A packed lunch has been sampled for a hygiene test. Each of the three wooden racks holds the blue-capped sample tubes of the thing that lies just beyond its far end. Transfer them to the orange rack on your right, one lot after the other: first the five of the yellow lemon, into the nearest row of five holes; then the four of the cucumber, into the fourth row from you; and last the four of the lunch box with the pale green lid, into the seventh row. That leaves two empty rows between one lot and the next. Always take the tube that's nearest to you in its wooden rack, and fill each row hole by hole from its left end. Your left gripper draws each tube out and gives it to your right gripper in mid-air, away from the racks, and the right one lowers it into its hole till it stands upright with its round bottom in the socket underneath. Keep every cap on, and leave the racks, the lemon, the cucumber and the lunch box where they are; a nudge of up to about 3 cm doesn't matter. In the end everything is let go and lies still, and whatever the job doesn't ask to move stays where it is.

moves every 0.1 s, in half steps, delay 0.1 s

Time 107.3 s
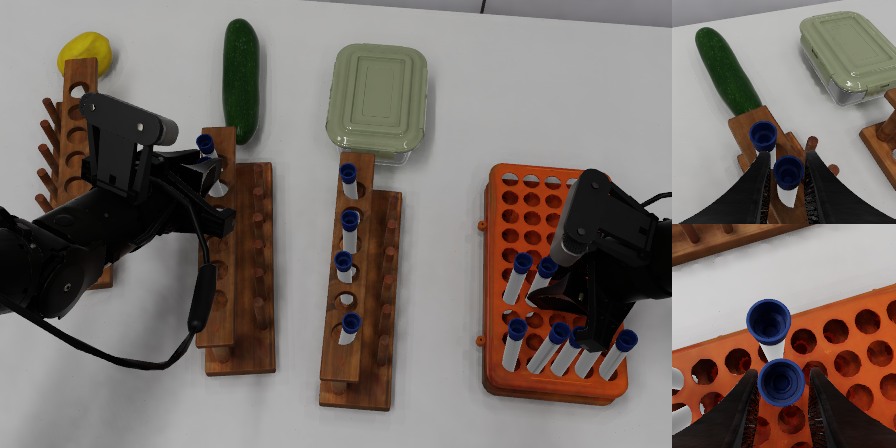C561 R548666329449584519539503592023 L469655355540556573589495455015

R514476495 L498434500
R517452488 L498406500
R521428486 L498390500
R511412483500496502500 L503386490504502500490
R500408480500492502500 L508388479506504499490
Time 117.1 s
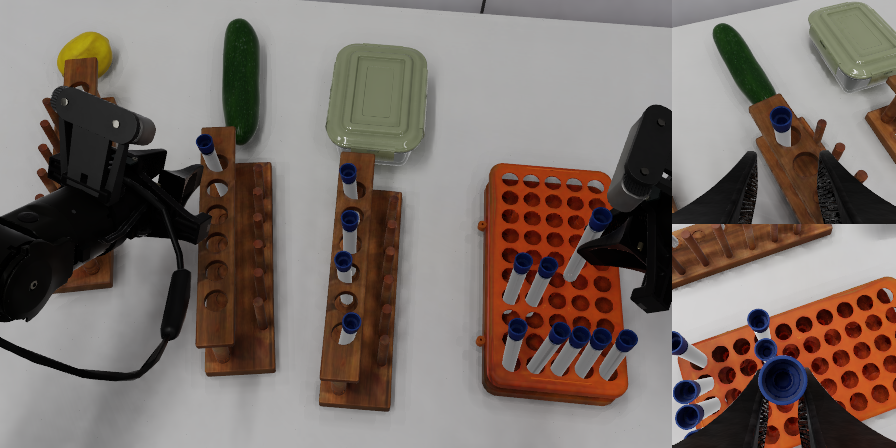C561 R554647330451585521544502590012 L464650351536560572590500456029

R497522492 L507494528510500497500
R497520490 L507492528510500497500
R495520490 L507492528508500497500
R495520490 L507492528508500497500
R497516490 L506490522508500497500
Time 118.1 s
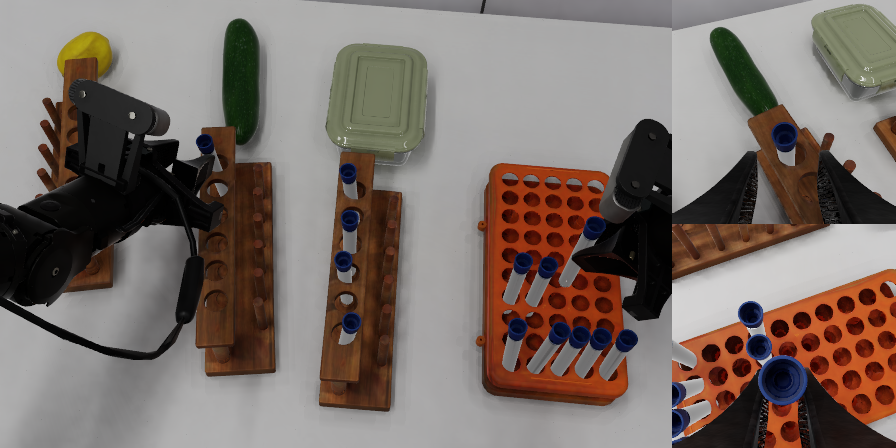C561 R554651330451585522544502590012 L466652356536558573589500455029

R497504490 L501488510506500497500
R499502494 L501492506
hold
hold
hold
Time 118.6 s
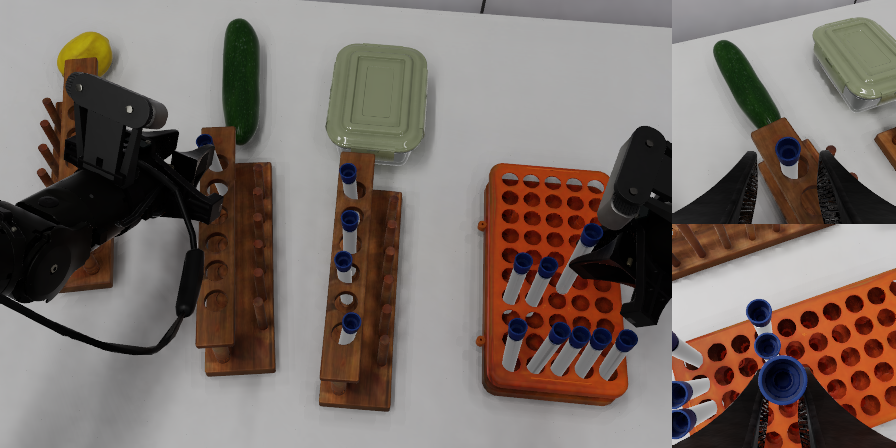C561 R554652329451584521544503590012 L466651357537556574590500455029

hold
R502506498 L502504502500498498500
R502512496 L505508506497496494500
R502520496 L507512511497496492500
R502524500 L507514515497494490500
R504532504 L507512515497496494500
R505536506 L507512515
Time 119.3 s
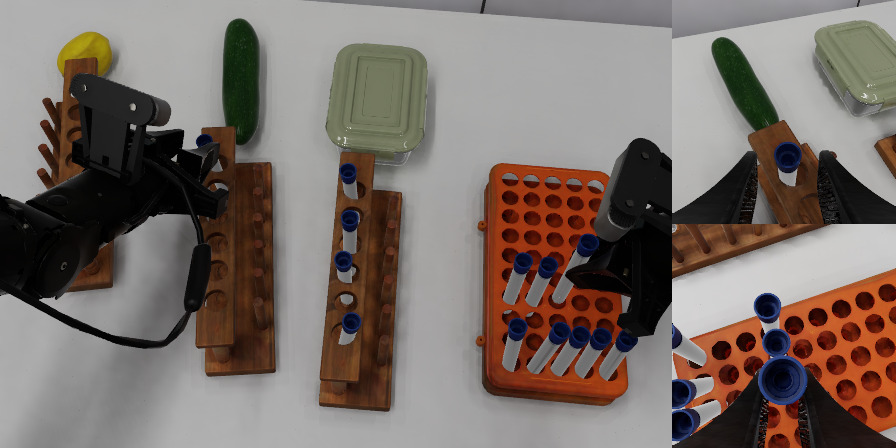C561 R554654328450584520543504590012 L467653359537555575590496458029

R505544506 L507508513
R505548506 L505508512
R504544504 L503504506500500500493
R504538504 L502502504500500500493
R504528504502502498508 L500500502500500500483
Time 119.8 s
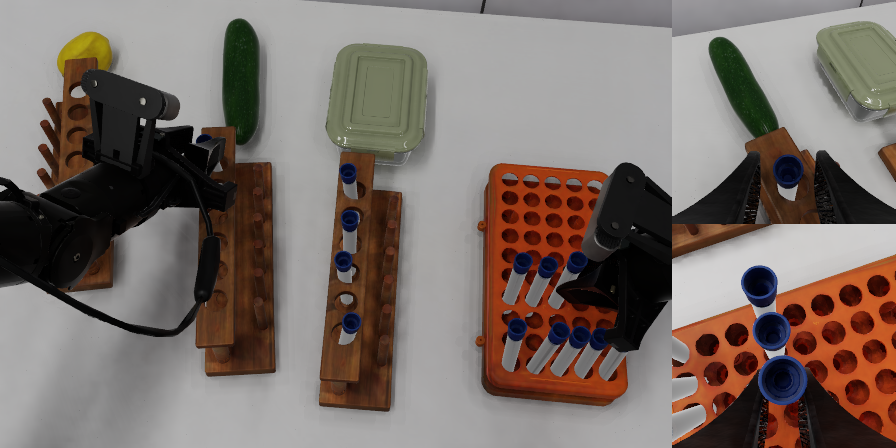C561 R554663328450584520543504590012 L468654361537555574591496458024

R504520504 L500500500500500500486
R504514504500502500514 L500502500500500500493
R502508504500500500508 L500502498500500500494
R502504502 L500502498500500500494
R504504502
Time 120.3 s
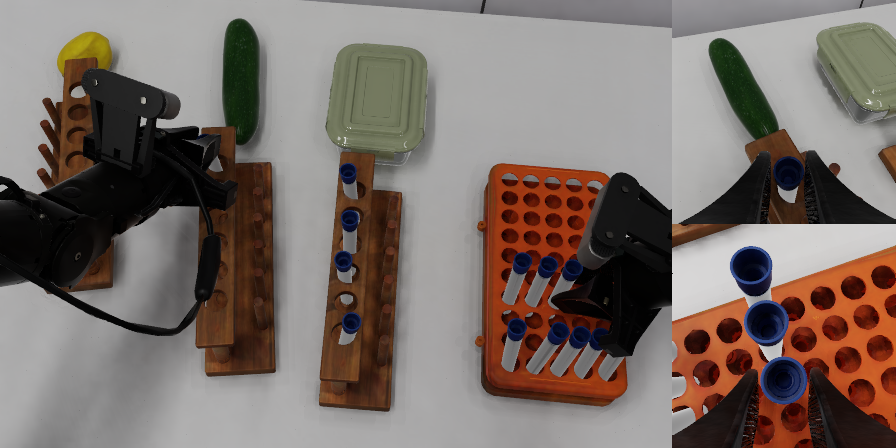C561 R554666328450584521543503590021 L468654362537555575591496458015

R504502502
R502502502
hold
R502500502500500498505 L500494498
R502500502500500498505 L500486498
R508488499 L498462498
R514476497 L498436496
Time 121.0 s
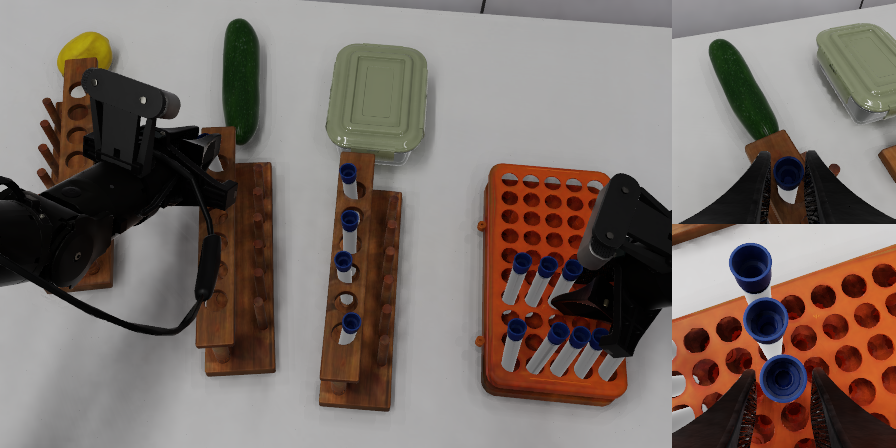C561 R554666328450584521543503590024 L468654361537555575591496458015

R517454492 L498404498
R517432488 L498386498
R507418483502496502500 L501384490502502500490
R496412478500494502500 L506390479504504500490
R479416472500490500500 L523404448498514502490
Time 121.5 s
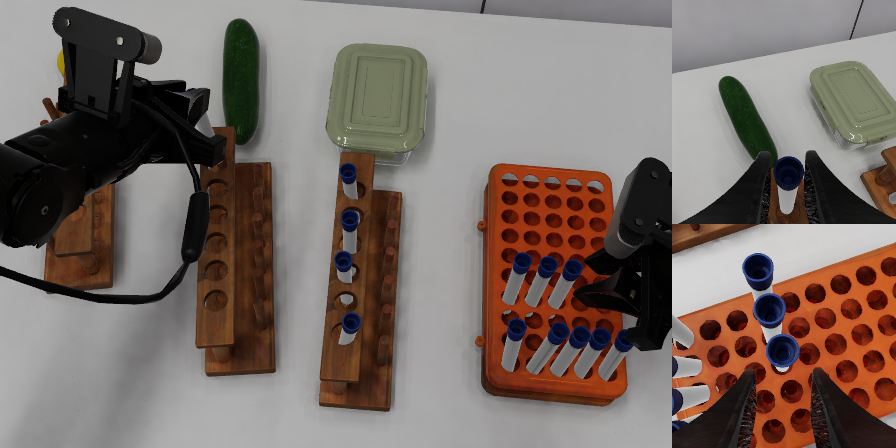C561 R557657327451584521543503590025 L468635361538554575591496458015

R471418466500488500500 L537412420495524507490
R463430465500486500500 L546432407491532509490
R457438466498486500500 L546450407489536509490
R463450471498488498500 L539466422489532507490
R459452470500488498500 L539472422491536507490
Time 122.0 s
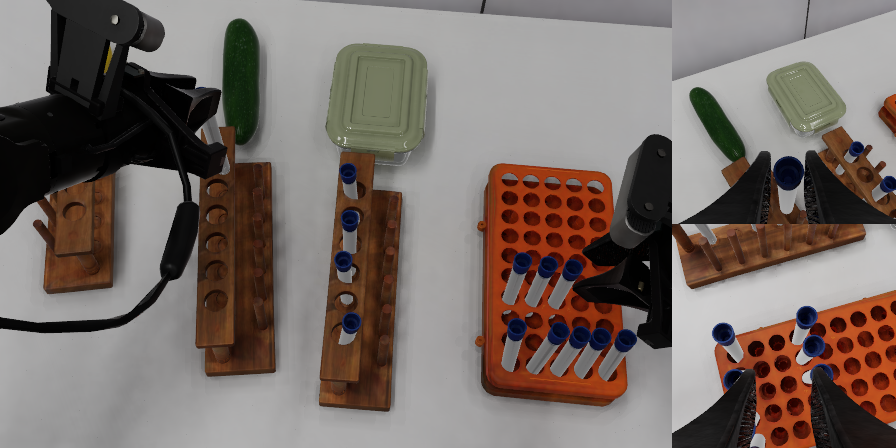C561 R551644322449584518537503593025 L474621348547559566583498444015

R453448466500488498500 L543470418493540507490
R461458471500490500500 L534474435494532505490
R459458470500490500500 L534474433494536505490
R451456464500490498500 L536476427494540505490
R442452459502488498500 L541474418496548504490
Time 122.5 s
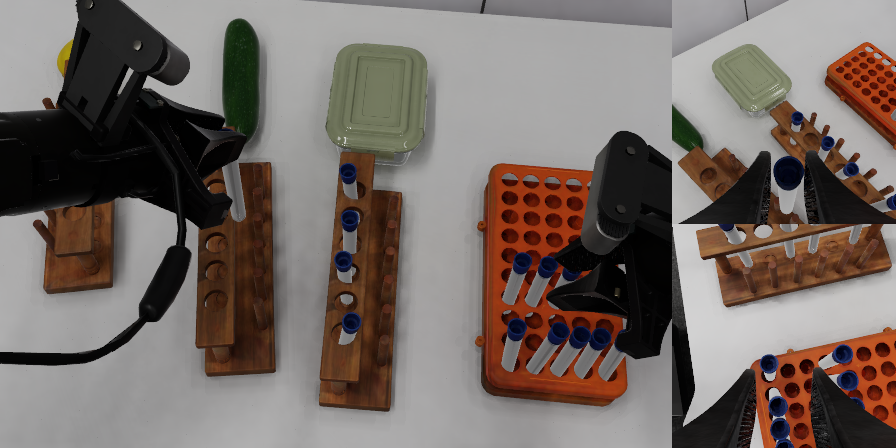C561 R543636317448584514531504595025 L481618336557564552569498427014

R436450456502486500500 L542474414498550502490
R436452458500486500500 L543474416498552502490
R436454458500486498500 L541474416500552500490
R434458458500488498500 L539474418500552498490
R434460456502488498500 L537476420502554498490
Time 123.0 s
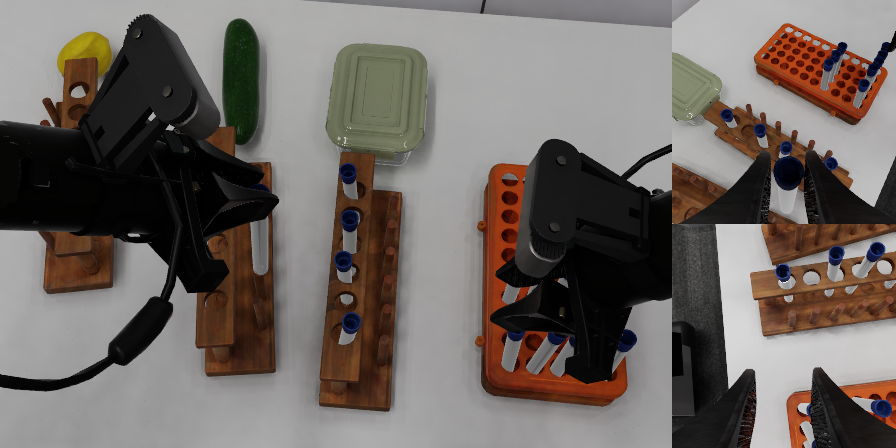C561 R529628309447585509522504597025 L488616322568567531543499410014

R434462458502488500500 L537476420502554496490
R436464462502488500500 L535478425501550494490
R455472474502492500500 L527484441499538494490
R462476481502494500500 L524488450497534494490
R465480485502494498500 L522490454497530494490
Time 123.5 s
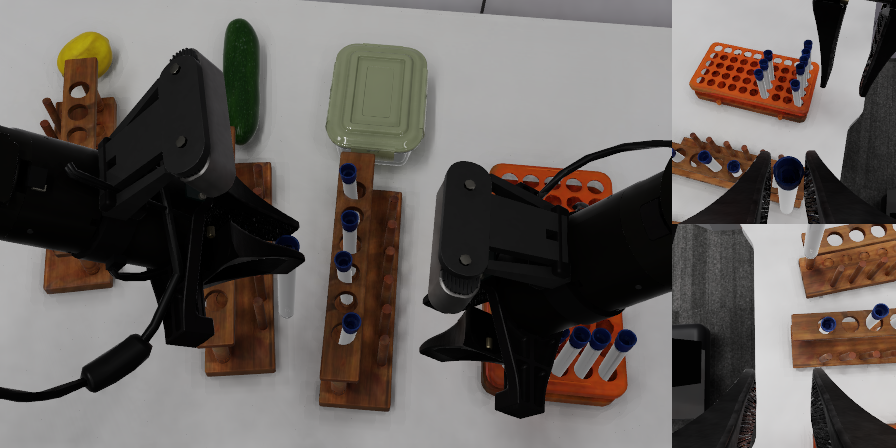C561 R516623302447585504514504599025 L494613310575565512515501401014

R465484487 L520490454497530494490
R469488489500494498500 L518490458498526496490
R477492492 L515490465498522496490
R480494496 L513490467496520496490
R482496498 L513490469496518496490
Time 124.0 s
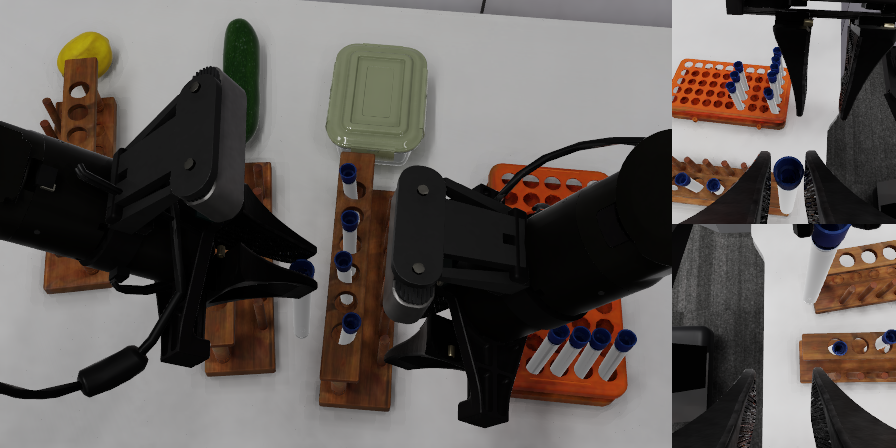C561 R510621300447585502511504599025 L497612306577564503502501400014

R482496500 L513490469495518494490
R482496504 L511492471497516494490
R484494503 L512492473498516496490
R484494505 L510494473496516496490
R488494505 L510494475496514496490
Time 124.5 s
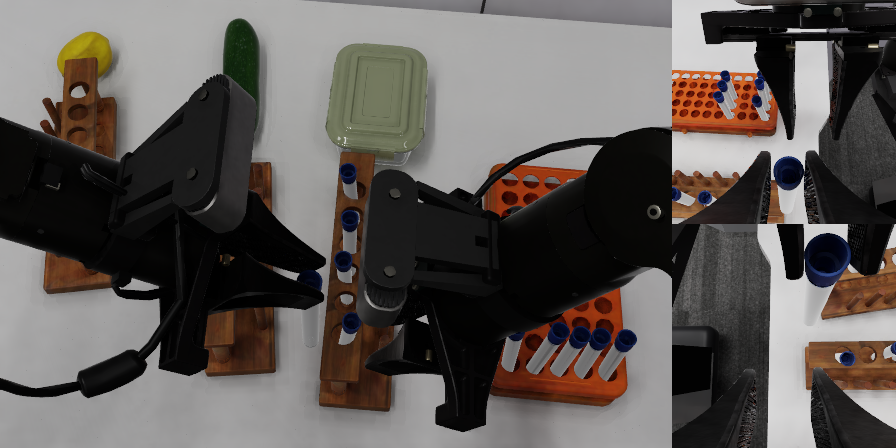C561 R507621299448585500510505599025 L498611304578562498496502400014

R493494507 L508492477496510496490
R495494507 L506492481496508498490
R497494506 L506492481496508498490
R497494506 L506492481496508498490
R497494506 L504492482496508498490
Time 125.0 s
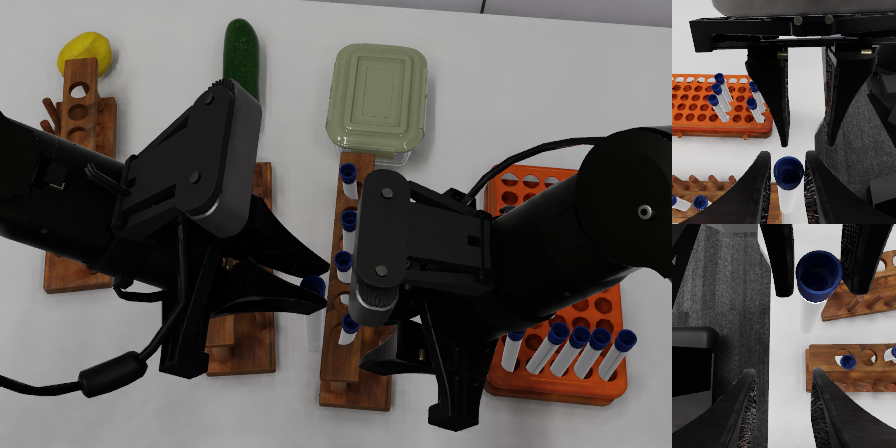C561 R506621299448586501510505599025 L498611303578562496494501400014

R496496504 L505494486496506498490
R498498502 L503496490
L502498496
hold
hold
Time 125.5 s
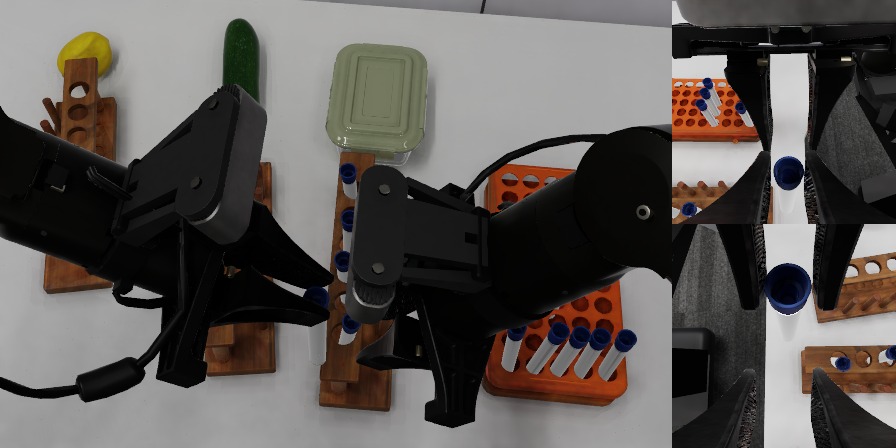C561 R506621300448585502510504599025 L499611301578562492491499400014

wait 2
R490502503502498500500
R480506504504496500500
R470504505
R466502505
R468500503
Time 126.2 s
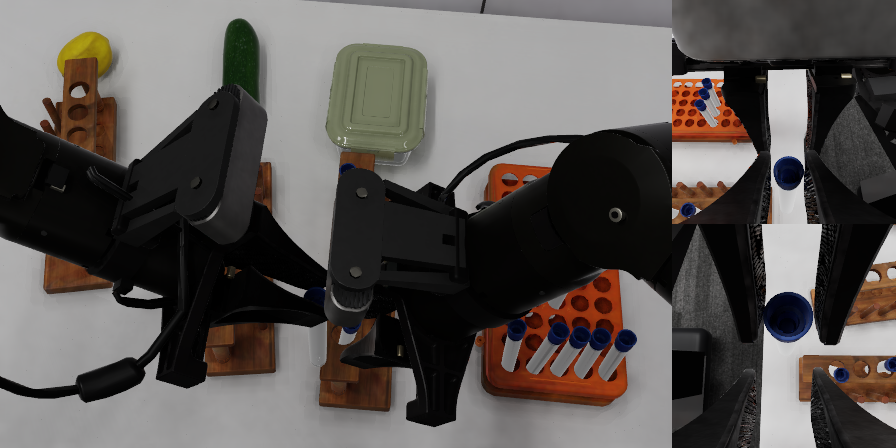C561 R502621300448586502508502600025 L499611300578561492491499400014

R472500503
R480500502
R486500503
R494500501500500500482
R498500500500500500482
